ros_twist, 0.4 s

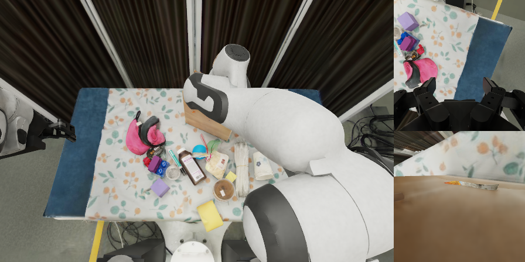R 619 -58 129, 5 23 -97, -34 -91 -23, 50. L 398 379 310, 0 0 -100, -27 96 0, 80. Camera 195 -40 882, 39 2 -92, 1 -100 -2

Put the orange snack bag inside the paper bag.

right_twist: {linear: {x: 0.000, y: 0.000, z: 0.001}, angular: {x: 0.00, y: 0.00, z: 0.00}}
right_gripper: {position: 0.050}
left_twist: {linear: {x: 0.000, y: 0.000, z: 0.000}, angular: {x: 0.00, y: 0.00, z: 0.00}}
left_gripper: {position: 0.080}
